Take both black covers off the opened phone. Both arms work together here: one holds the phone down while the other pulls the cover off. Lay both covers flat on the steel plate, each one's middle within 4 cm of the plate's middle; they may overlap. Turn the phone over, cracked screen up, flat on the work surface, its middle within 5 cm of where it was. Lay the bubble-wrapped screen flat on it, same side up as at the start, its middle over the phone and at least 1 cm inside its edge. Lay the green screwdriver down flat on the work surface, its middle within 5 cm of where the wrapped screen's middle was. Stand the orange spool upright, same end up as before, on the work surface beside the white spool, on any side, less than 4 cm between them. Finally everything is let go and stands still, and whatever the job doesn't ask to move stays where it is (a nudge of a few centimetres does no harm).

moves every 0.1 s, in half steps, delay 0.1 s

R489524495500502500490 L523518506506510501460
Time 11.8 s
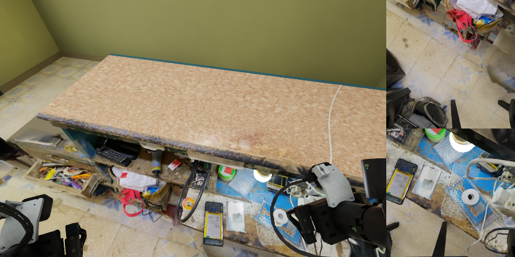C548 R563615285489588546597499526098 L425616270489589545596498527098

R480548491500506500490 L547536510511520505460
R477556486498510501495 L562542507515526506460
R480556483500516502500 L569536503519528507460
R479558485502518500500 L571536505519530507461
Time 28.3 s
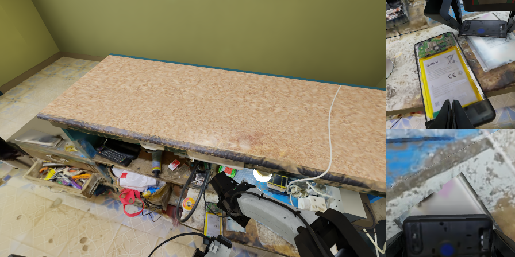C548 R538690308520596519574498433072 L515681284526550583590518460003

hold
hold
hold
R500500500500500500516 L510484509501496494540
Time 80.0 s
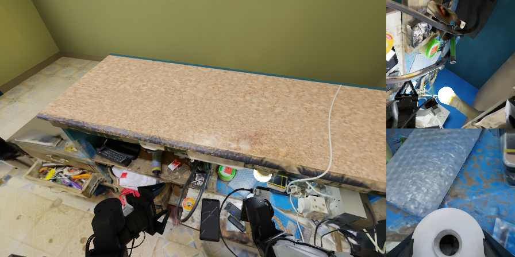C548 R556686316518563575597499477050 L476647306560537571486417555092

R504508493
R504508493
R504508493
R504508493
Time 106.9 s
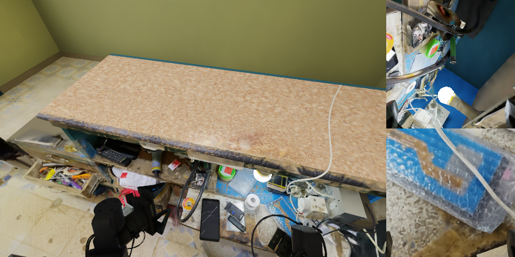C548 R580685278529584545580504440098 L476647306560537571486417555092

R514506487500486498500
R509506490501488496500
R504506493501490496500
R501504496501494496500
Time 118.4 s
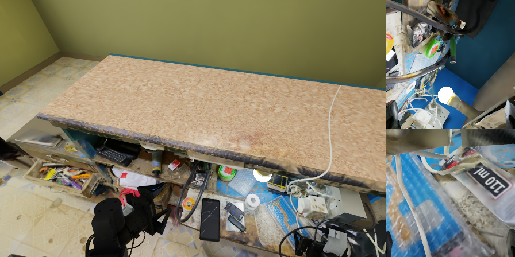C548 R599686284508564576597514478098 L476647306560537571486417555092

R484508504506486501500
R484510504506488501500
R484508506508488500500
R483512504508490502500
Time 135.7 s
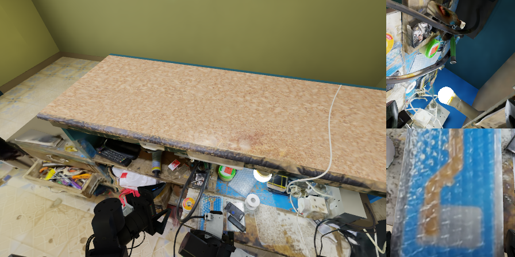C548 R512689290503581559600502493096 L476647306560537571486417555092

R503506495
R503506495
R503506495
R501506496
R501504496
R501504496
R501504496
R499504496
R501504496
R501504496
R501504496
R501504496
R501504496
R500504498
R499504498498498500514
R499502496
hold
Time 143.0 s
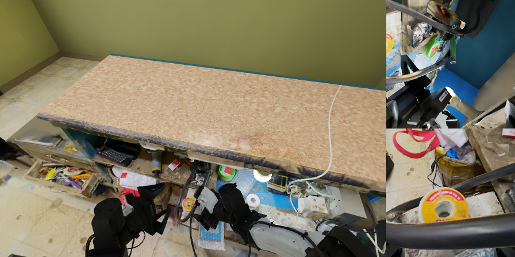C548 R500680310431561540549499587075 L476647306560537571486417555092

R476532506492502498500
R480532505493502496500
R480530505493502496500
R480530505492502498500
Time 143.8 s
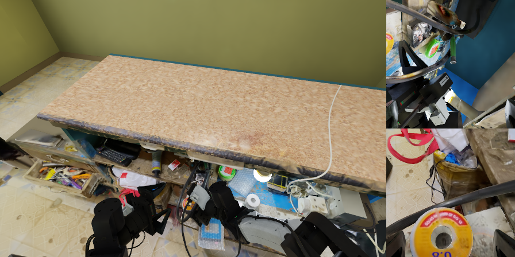C548 R494683314431561540550499587075 L476647306560537571486417555092

R485530501493500496500
R486528499493502496500
R492530498492502498500
R497528495492502498500
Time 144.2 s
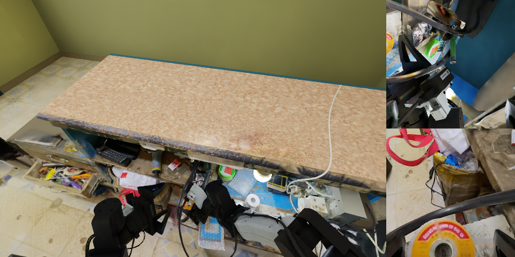C548 R491683315432561540549498587075 L476647306560537571486417555092

R499528494491500496500
R500526492491500496500
R499526494493500496500
R500528492491500496500
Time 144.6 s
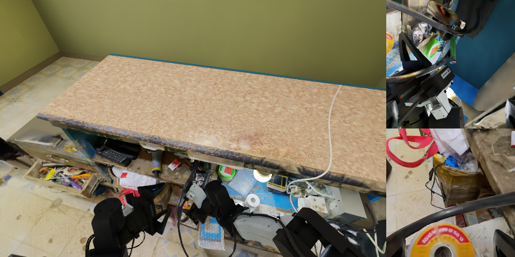C548 R491683315431561540550499587075 L476647306560537571486417555092

R500524492492500498500
R499512494
R499504496
hold
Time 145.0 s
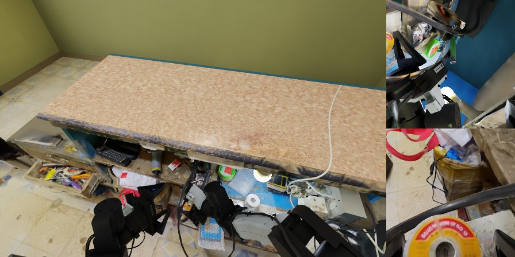C548 R491687314433563538550501587075 L476647306560537571486417555092

hold
R499502498500500500495
R500502498500500500495
R500502498500500500490
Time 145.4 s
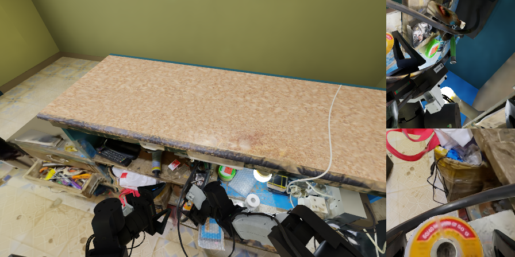C548 R491687314432563538550501587072 L476647306560537571486417555092

R502502500500500500490
R502502499500500500490
R502502499500500500490
R502502499498500500490
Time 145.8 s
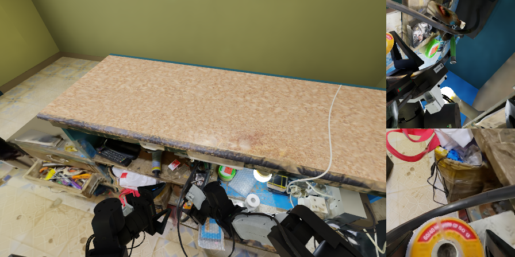C548 R491687314432563538550501587057 L476647306560537571486417555092

R502502499499500498490
R502502499499500498490
R502502499498500500490
R502502499500500500495
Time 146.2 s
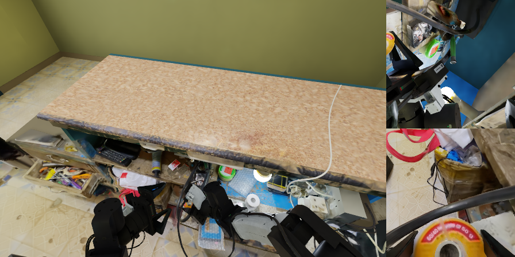C548 R491686314432563538550501587051 L476647306560537571486417555092

R502502499498500500495
R502502499499500498495
R502502499500500500505
hold
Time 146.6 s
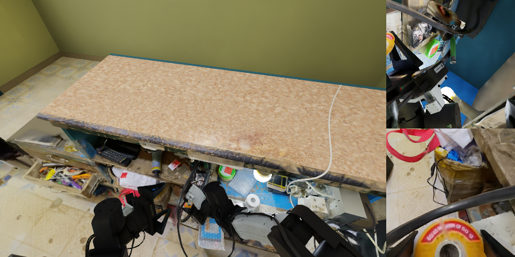C548 R491686314432563538550501587051 L476647306560537571486417555092

hold
hold
hold
hold
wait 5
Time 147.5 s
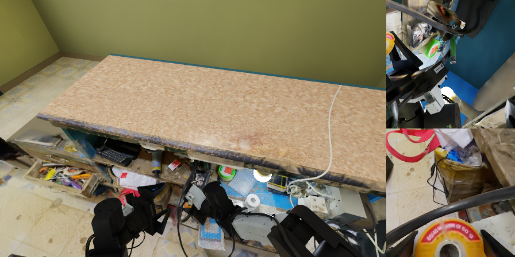C548 R491686314432563538550501587051 L476647306560537571486417555092

hold
R500492500 L500500500500500500492
R498482501504500501500 L500500500500500500492
R498464501 L502500500500500500484
R500448502507500504500 L502500500502500500484
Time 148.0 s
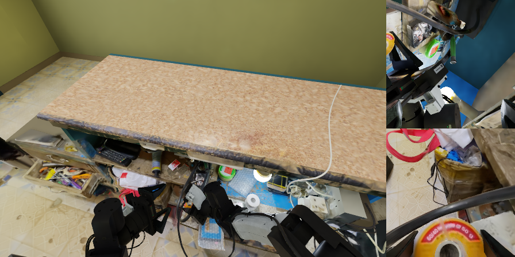C548 R491686314432563538550501587051 L476647306560537571486417555082

R499438506509500506500 L500500500500500500484
R497432512511500507500 L500500500500500500484
R514432501509500506500 L500502500500500500484
R533430492511500507500 L500502500500500500484
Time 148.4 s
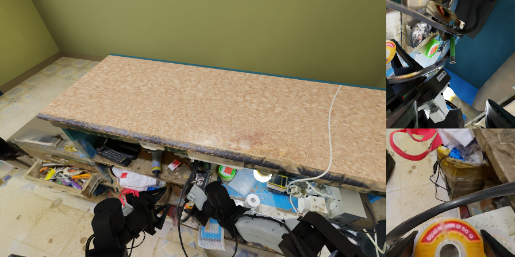C548 R492683312433565537550502587051 L476647306560537571486417554056

R556438489511506507500 L500502500500500500484
R570452491511512505500 L500502500500500500488
R561466494509512504500 L500502500500500500494
R563472495507514504500
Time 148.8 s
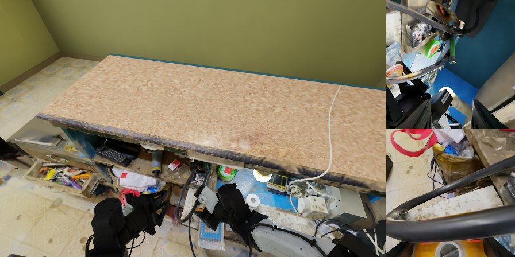C548 R502678308435564541554502584051 L476647306560537571486417554035

R569472496507518504500
R575472496507520504500
R577472496509522504500 L512506509
R579476497507522504500 L524510518
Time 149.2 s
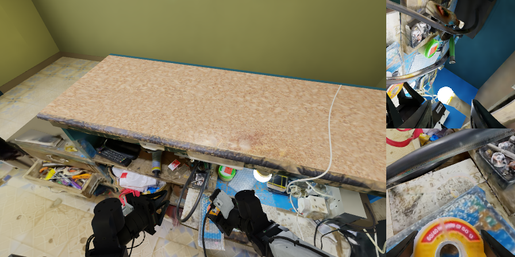C548 R514678305439564546561502579051 L476647306560536571486417554034

R579480497508522502500 L530516528
R577482498508524502500 L537514532
R577482498510524502500 L538508538
R575484498508522502500 L537498544
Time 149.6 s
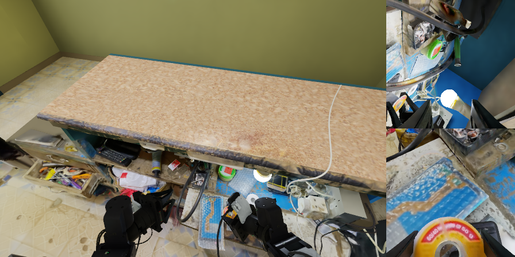C548 R528679303446565554572502569051 L480651308561537570487417555034

R577484498508522502500 L538492548
R577486496508522502500 L538494548
R560484500510518500500 L531492541500494498500
R558488500508516500500 L535494544500494498500
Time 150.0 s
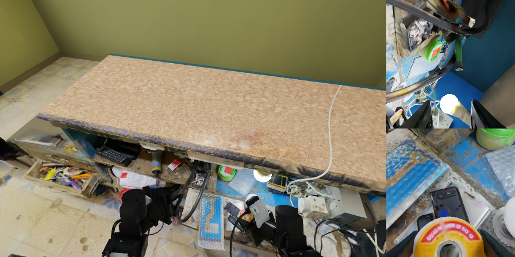C548 R542680301456565562583503556051 L486653314561538570488418555034

R566492500506518499500 L543494552502494499500
R559502502506516499500 L553498560
R541504508508510500500 L554502558
R520498511508504500500 L537498544
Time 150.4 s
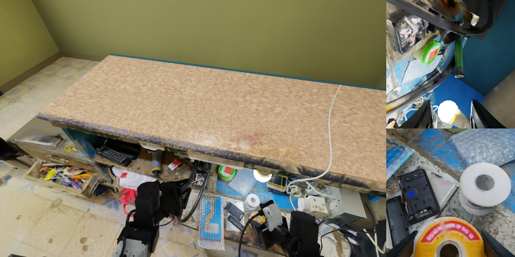C548 R554682299465565568590503543051 L494656321560538570487418556034

R509502513506500499500 L531494541500494498500
R504504516508498500500 L529490540503496497500
R503508513 L532490539
R502504509 L526494529
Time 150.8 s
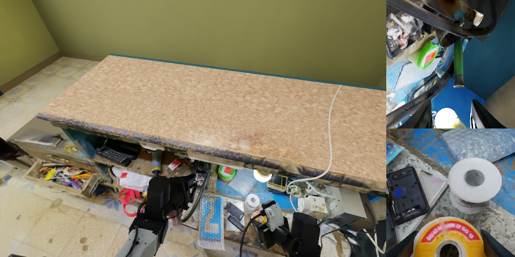C548 R556685300466564569591502542051 L499657326560538570487418556034

R502500509 L522492526
R501496511 L520488526
R501496511 L522488526
R502498509 L522490526
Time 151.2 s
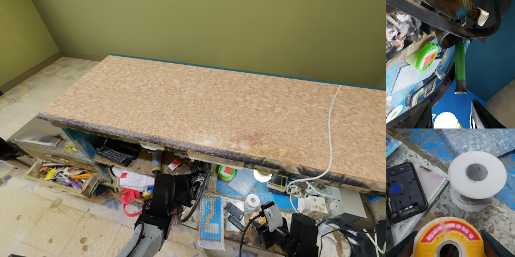C548 R556687300466563569590502543051 L502659328560539570486419556034

R502502507 L520490526
R503506505 L521490524
R504506501 L518488521
R504506499 L515486516
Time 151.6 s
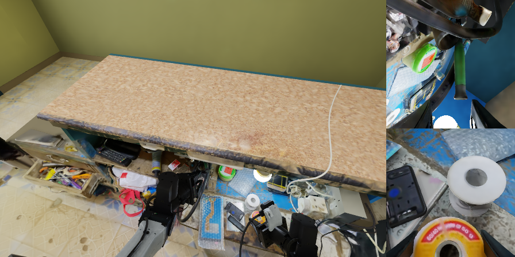C548 R556687301465562571590502543051 L504660330560539570486419556034

R504504499 L511486515
R504504499 L509484515
R504504499 L509486513
R504504499 L509486513
R504504499 L508490508
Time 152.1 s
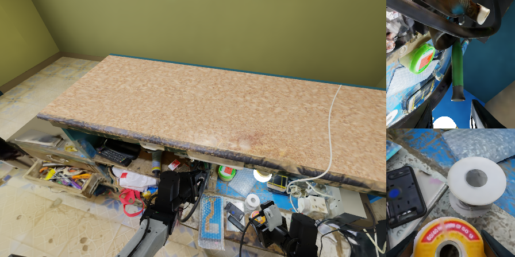C548 R556687302465561571590501544051 L505659331560538571486418556034

R504504499 L505494505
R504504499
R504504499
R504502499
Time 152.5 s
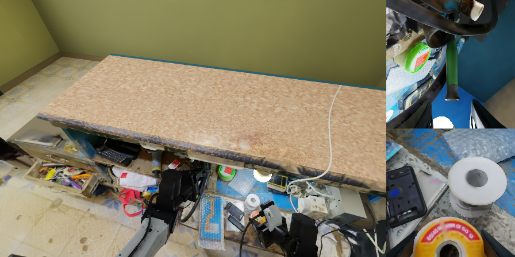C548 R556687301465561571590501544051 L506658332560537571485418555034

R504502499
R502502499
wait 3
R502502500499502498524 L509508515
R502500500500502498524 L518514527
R502478517509500498513 L521518532498498500500
R499458531516498500500 L518518527
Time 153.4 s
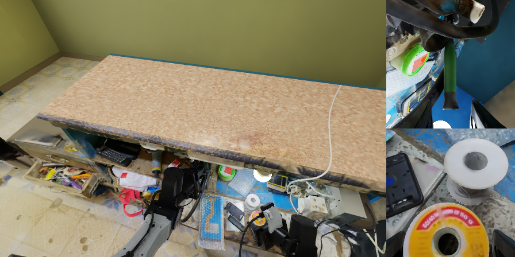C548 R557689300467565569591502542073 L508659335560537571486418555034

R500440533521496499500 L513510522
R502426535523496499500 L508506516
R502420533523496499500 L505504514
R501422531521496499500 L505506512
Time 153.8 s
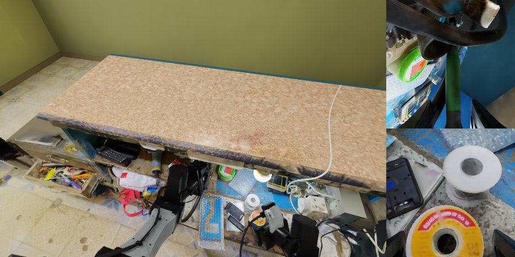C548 R557687300468564569591501541073 L510661338560537571485418556034

R499420522518494500500 L509508515
R500412518518494500500 L510512517
R505412503515502499500 L509510513
R507416489512510501500 L504506507
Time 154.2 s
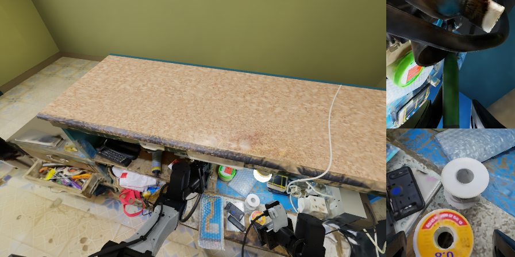C548 R558681298469565570592501539073 L512662341560537571485418555034

R517418481510520500500
R530416480508528502500
R543404484508534500500
R550394488511536499500
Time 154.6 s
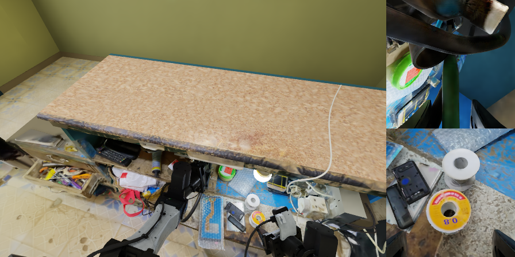C548 R560675291475568569595503531073 L513662342560537571485418555034

R540406497513528499500
R542408498513528497500
R546408489511530497500
R543410492513526497500
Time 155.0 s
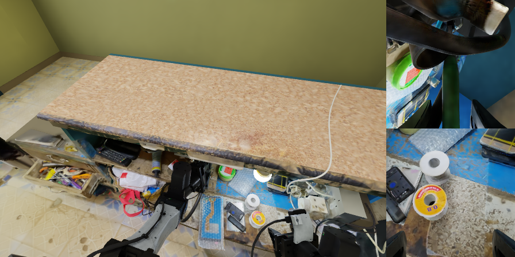C548 R568666286490571570599504511073 L512662342559537571485418555034

R545404493516526496500
R547404487512526495500
R540410489514522495500
R540410489512520493500
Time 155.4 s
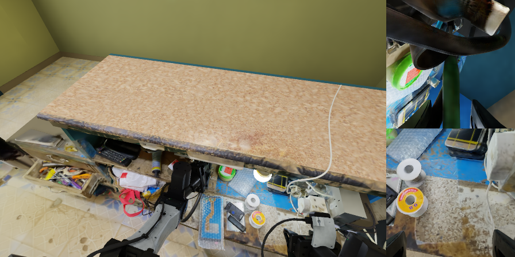C548 R576656281504572570599504491073 L512663342559537571485418555034

R541414485508522494500
R535418490510516494500
R538416489510516494500
R536420488508516494500
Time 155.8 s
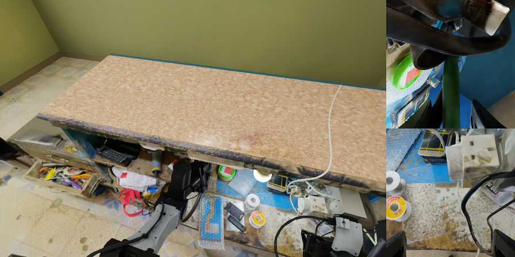C548 R584648277516573566596503473073 L512663342559537571485418555034

R533418492508514492500
R518434500510504492500
R516442500510504492500
R514446501510504494500
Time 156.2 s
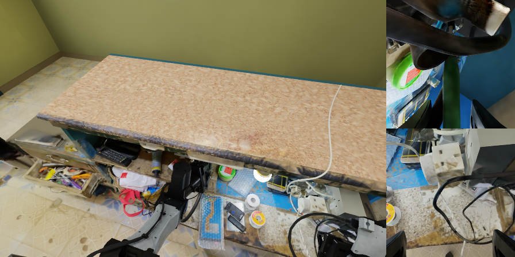C548 R589641274524574563593502462073 L512663342559537571485418555034

R514444501510504492500
R512446503510502492500
R509452504508500492500
R509454506508498494500
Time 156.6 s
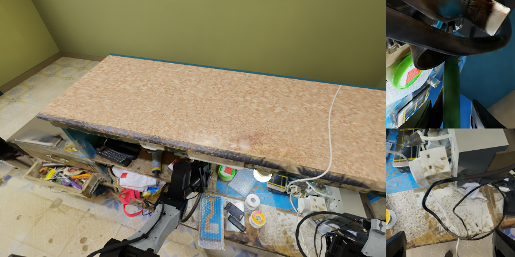C548 R592637271529574561590502456073 L512663342559537571485418555034

R507454504508498494500
R509454504508500492500
R507454506510498492500
R504458509510498492500
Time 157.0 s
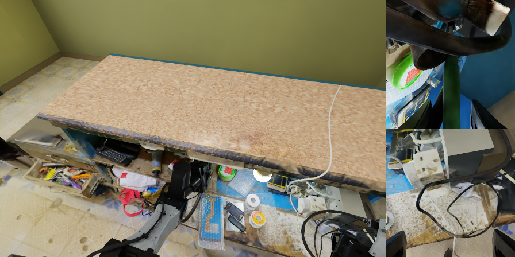C548 R594635270531575559588501452073 L512663342559537571485418555034

R501464511510496492500
R497466512510494492500
R497466512510494492500
R497466512510494492500
R497466512510494492500
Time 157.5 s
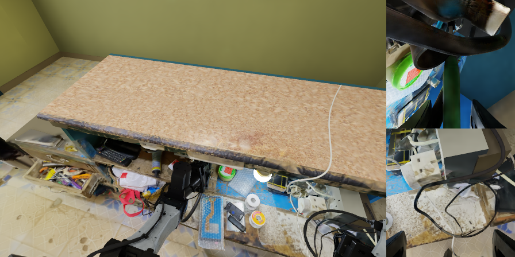C548 R595634270532575559587501451073 L512663342559537571485418555034

R497472512508494494500
R498482510505494495500
R499490506
R499496504
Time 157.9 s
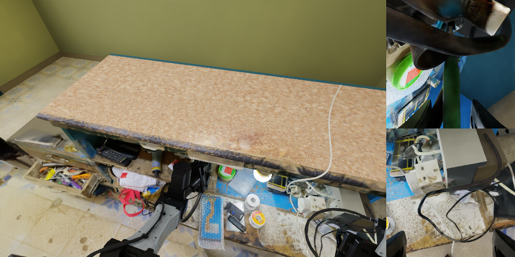C548 R595631271533572561588501452073 L512663342559537571485418555034

hold
hold
hold
L500500500500500500492
L500500500500500500492
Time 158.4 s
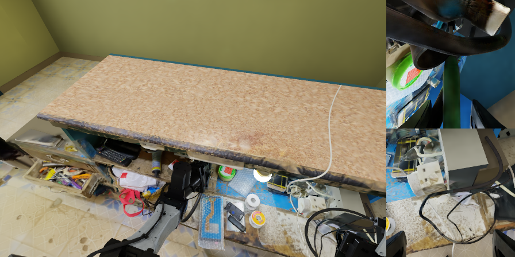C548 R595630271532571562588500453073 L512663342559537571485418555032

L500500500500500500484
L500500500500500500484
L500500500500500500487
L498500500500500500490
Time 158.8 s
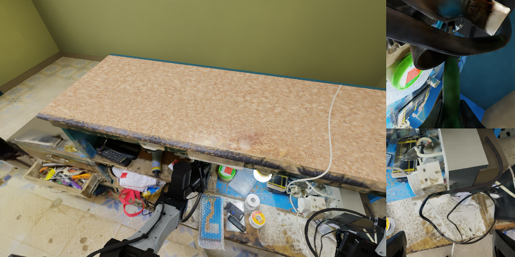C548 R595630271532571562589500454073 L512663342559537571485418555014

L500494492500500500491
L500490484500500500495
L502484476500500500495
L502480466500500500495
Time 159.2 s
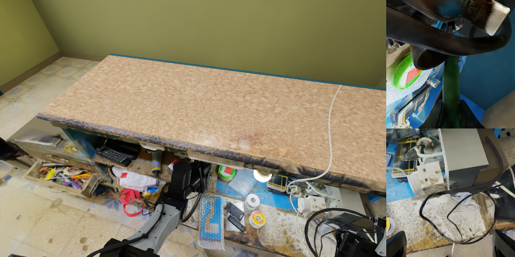C548 R595630271532571562589500454073 L512663342559537571485418555013

L504466450
L504454435
L505446429
L507444430
